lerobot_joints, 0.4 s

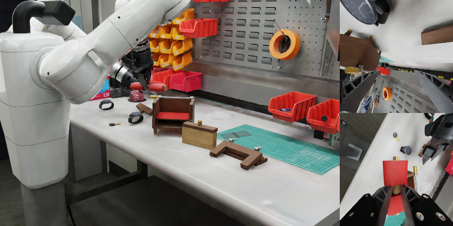R joints 43 -68 -22 -100 44 41 60, 426 23 193, 30 14 -94, 85 41 33, 16. L joints 143 56 -97 -78 50 10 47, 590 163 110, 48 -72 -51, 72 65 -24, 82. Camera -434 -978 471, 67 69 -28, 72 -70 0
{"right_j1.pos": 43.3, "right_j2.pos": -67.9, "right_j3.pos": -21.5, "right_j4.pos": -100.3, "right_j5.pos": 43.9, "right_j6.pos": 41.2, "right_j7.pos": 60.4, "right_grip.pos": 19, "left_j1.pos": 143.3, "left_j2.pos": 56.0, "left_j3.pos": -96.7, "left_j4.pos": -77.8, "left_j5.pos": 49.5, "left_j6.pos": 10.1, "left_j7.pos": 47.0, "left_grip.pos": 99}

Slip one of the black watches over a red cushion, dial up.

{"right_j1.pos": 43.9, "right_j2.pos": -68.1, "right_j3.pos": -22.1, "right_j4.pos": -100.3, "right_j5.pos": 44.1, "right_j6.pos": 41.0, "right_j7.pos": 60.2, "right_grip.pos": 0, "left_j1.pos": 143.6, "left_j2.pos": 57.0, "left_j3.pos": -93.4, "left_j4.pos": -73.8, "left_j5.pos": 60.8, "left_j6.pos": 18.3, "left_j7.pos": 56.0, "left_grip.pos": 99}
